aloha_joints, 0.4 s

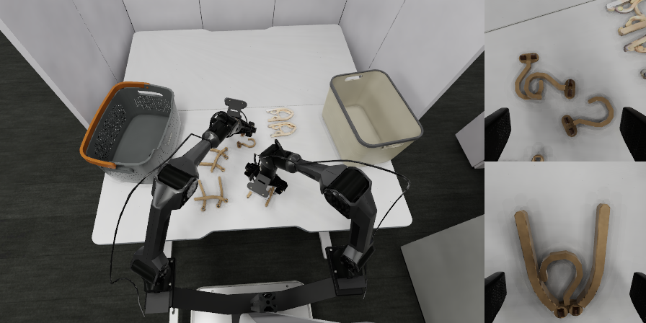R joints 39 114 -74 1 53 -104, 284 -61 63, 1 4 -100, 59 81 4, 99. L joints -32 128 -109 11 40 -20, 511 23 136, 55 -18 -82, -33 -94 -2, 89. Camera -117 46 993, 48 -3 -88, -6 -100 0
[-0.551, 2.242, -1.898, 0.200, 0.703, -0.357, 0.89, 0.684, 1.990, -1.288, 0.015, 0.931, -1.808, 0.99]

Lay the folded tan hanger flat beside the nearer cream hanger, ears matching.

[-0.551, 2.242, -1.898, 0.200, 0.703, -0.357, 0.90, 0.681, 2.047, -1.345, -0.017, 0.985, -1.867, 1.00]
